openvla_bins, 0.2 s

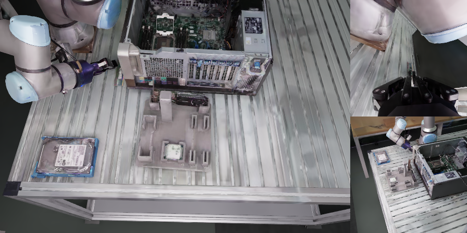R -207 -172 843, 52 -34 78, 76 -23 -61, 7. Camera 700, 0 -46 -89

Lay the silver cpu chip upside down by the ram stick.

125 127 127 128 128 128 41
